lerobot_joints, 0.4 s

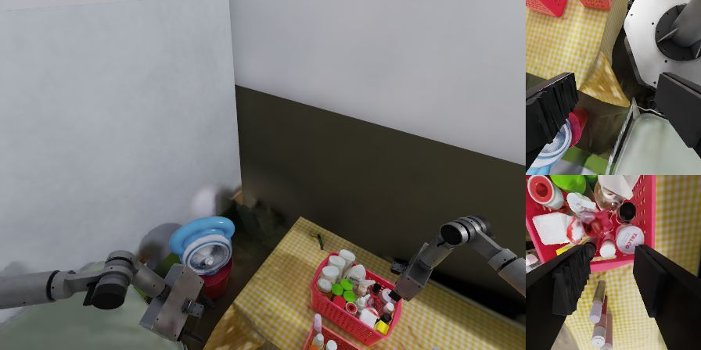R joints 110 -63 -96 -77 45 86 -25, 449 -418 221, 5 6 -100, 71 -71 0, 40. L joints 61 73 -33 -100 -44 61 33, 354 153 258, -2 -42 -91, -94 31 -12, 72. Base. Camera 82 -1 972, 78 -1 -63, -1 -100 0
{"right_j1.pos": 110.0, "right_j2.pos": -63.2, "right_j3.pos": -96.0, "right_j4.pos": -76.6, "right_j5.pos": 45.2, "right_j6.pos": 85.8, "right_j7.pos": -25.4, "right_grip.pos": 56, "left_j1.pos": 61.2, "left_j2.pos": 73.3, "left_j3.pos": -32.9, "left_j4.pos": -100.1, "left_j5.pos": -43.5, "left_j6.pos": 60.6, "left_j7.pos": 32.7, "left_grip.pos": 100, "forward.pos": 0.0, "left.pos": 0.0, "turn_left.pos": 0.0}

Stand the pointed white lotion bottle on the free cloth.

{"right_j1.pos": 127.2, "right_j2.pos": -66.1, "right_j3.pos": -101.3, "right_j4.pos": -60.1, "right_j5.pos": 45.6, "right_j6.pos": 86.4, "right_j7.pos": -41.0, "right_grip.pos": 56, "left_j1.pos": 61.2, "left_j2.pos": 73.3, "left_j3.pos": -32.9, "left_j4.pos": -100.1, "left_j5.pos": -43.5, "left_j6.pos": 60.6, "left_j7.pos": 32.7, "left_grip.pos": 100, "forward.pos": 0.1, "left.pos": -0.1, "turn_left.pos": 0.0}
